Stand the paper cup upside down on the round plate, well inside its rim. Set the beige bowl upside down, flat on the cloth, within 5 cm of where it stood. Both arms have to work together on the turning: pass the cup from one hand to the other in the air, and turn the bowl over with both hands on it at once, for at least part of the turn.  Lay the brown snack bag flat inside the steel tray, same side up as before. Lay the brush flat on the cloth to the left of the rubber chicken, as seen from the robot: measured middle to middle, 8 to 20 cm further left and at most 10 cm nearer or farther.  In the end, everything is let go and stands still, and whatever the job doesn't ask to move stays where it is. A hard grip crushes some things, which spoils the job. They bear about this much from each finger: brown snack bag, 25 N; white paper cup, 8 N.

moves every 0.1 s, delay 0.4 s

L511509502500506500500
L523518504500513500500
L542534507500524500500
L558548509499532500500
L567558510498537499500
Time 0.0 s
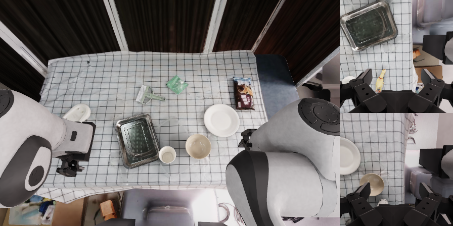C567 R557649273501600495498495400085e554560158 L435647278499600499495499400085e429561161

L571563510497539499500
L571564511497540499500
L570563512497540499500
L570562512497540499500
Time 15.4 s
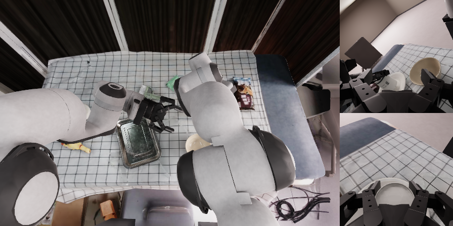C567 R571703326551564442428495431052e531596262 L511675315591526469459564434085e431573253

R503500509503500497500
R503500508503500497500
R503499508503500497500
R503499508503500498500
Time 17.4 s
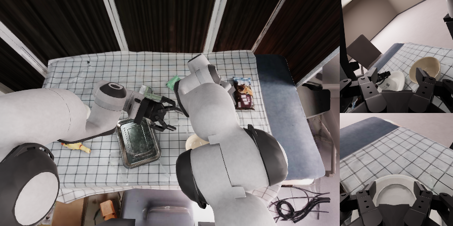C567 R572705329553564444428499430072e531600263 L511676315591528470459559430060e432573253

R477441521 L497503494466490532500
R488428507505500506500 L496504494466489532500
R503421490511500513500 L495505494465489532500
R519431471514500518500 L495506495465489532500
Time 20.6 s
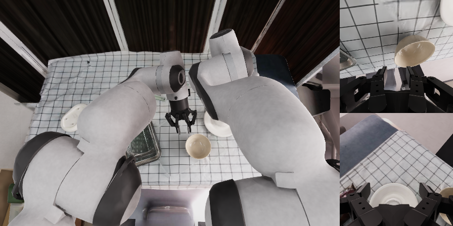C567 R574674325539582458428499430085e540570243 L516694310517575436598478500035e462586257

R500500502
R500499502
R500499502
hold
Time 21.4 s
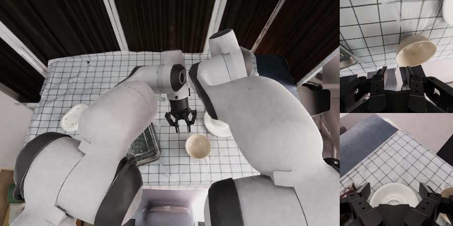C567 R574675326540582458429499430085e540571243 L516693310515575436598481500035e462586256

L502508493
L505516488
L509529478
L514539471
L515542468
L515540468
L513531474501499497500
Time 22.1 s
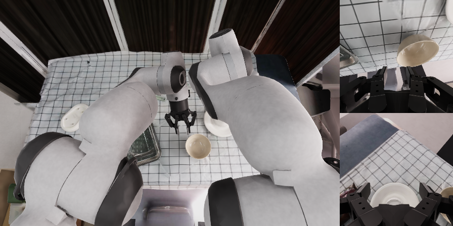C567 R574675326540582458428499430085e540571243 L516695308515575435598481501035e463587256

L511523480501499496500
L508512489501499496500
L507505495502499495500
L507501499502498495466
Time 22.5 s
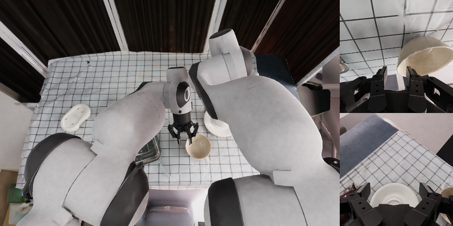C567 R574675326540582458428499430085e540571243 L518707299512575435599484499035e466587255

L507500500502498495466
L507499500501498495469
L506499500501498495483
R499500497500495505500 L504499499501499496493
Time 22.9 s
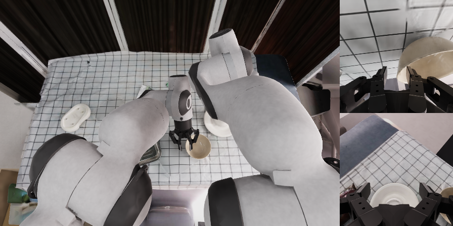C567 R574675326540582458428499430085e540571243 L519712295511575435599485499033e467588255

R499500493500489510500 L502500499501499498493
R499501487501479519500 L501491499501499499493
R498501481502472526500 L500482500
R497499472502469532500 L504472501503503497493
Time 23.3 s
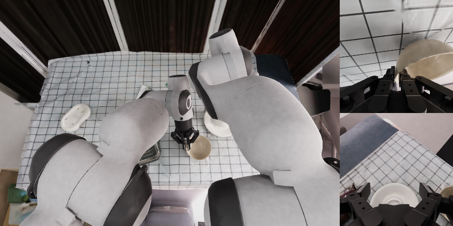C567 R574675326540582458429499430085e540571243 L520711296514575435598482500007e467588255

R494496466503468535500 L507463502505507495493
R490495464503467537500 L511468503510515490494
R487496464504467538500 L513477503514521487494
R486497465504467537500 L513487503517526485494
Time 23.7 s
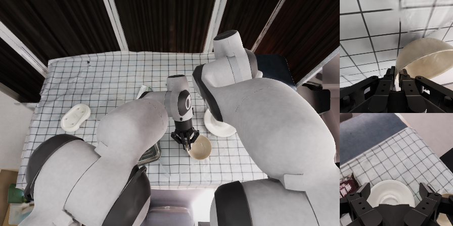C567 R575676326537586464445489417085e543568240 L521710296516575436598480500007e466586254

R486499467504467536500 L513495502518528485494
R487499469504467535500 L513498502519529485494
R487500471504467535500 L513498503519529485494
R488500473509467532500 L513496504519529485494
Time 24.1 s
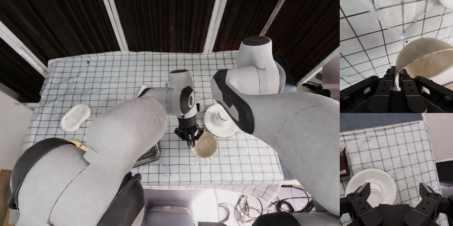C567 R576676320520594471477476406085e551561231 L525703298518578441595470490006e465582251

R488499473514467529500 L513495505519529485494
R487498472520468527500 L513494505519529485494
R486497472525468526500 L514494505519529485494
R486496471528469525500 L514494505519529485494
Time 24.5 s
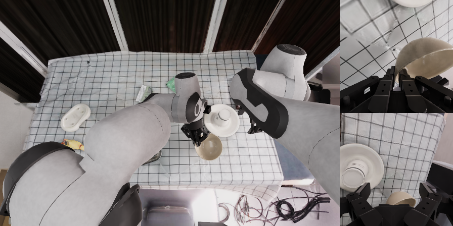C567 R575676312494596474524477406085e556558224 L532703299520586453579457455006e465579248

R488495470529470525500 L515494505519529484494
R489496470529470525500 L515493505518529484494
R490497470529471524500 L516493505518528483494
R491498473529471524500 L518493505517528482494
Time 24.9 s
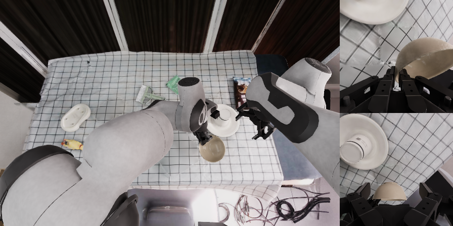C567 R574677307476596483559501419085e560556218 L538704301525590465555457428006e464576245

R490498474529471524500 L519493505517527482494
R488499477529470524500 L520493505517527482494
R487501481529469525500 L521493505516527482494
R481516485521479518500 L519494505514524484494
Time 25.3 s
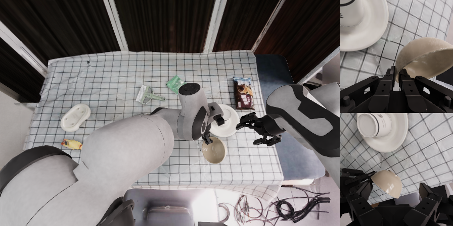C567 R573677300457590496577535447085e563554211 L543704303532592476524468408006e463575245

R477532489512489511500 L518496505511520486494
R476539493505496504500 L514499505507513491494
R475538496502499502500 L511501504503507494494
R482527499 L509501504500504496494
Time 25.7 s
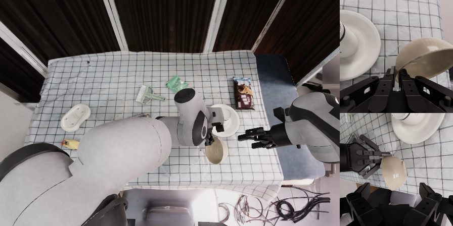C567 R571676294439579501578560483085e565554209 L547703304541589482496482402006e461575246

R488517501 L508501503499502497494
R493509501503502500500 L508500503499502498494
R496505501503502500500 L508500503
R496503501503503501500 L508500503
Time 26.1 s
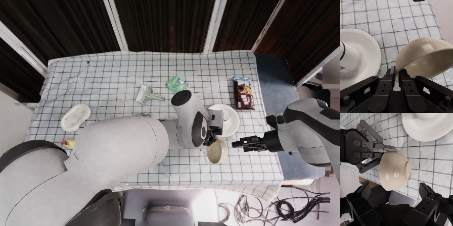C567 R565684291432573501573568496085e564556216 L550702304547587484479494402006e459575247

R495503501503503501500 L507500504
R496503499502502501500 L505500503
R496503498 L502500502
R497501498
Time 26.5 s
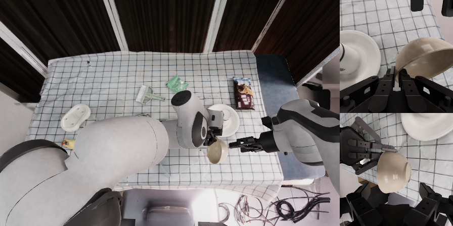C567 R564687291432573500573568497085e564556218 L550702304548586484478494403006e459575248

hold
L499499498
R500498501 L499499498
R501498501 L499499498
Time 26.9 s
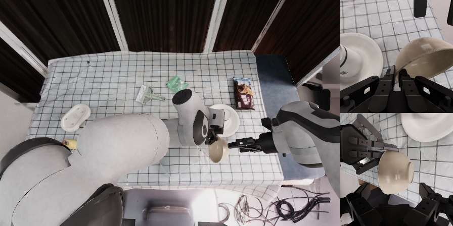C567 R563688291431573503573569497085e564556218 L552702305549586483477494403006e459577249

R501498501 L499499499
R501498500 L499499499
R501498500 L499499499
R500498500 L499499499
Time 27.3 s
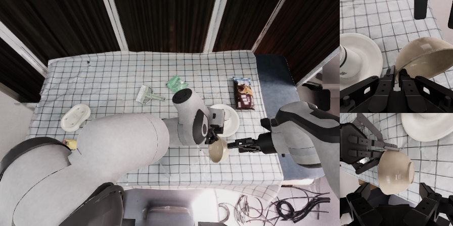C567 R563688291431573503573569497085e564556218 L552702305549586483477493403006e459577249

R500498500 L499499499
R500498500 L499499499
R499498500 L499499499
R499498500 L499499499
R499498500 L499499499
L499499499
L499499499
L499499499
L498499499
L498499499
L498500499
L498500499
L498501499
hold
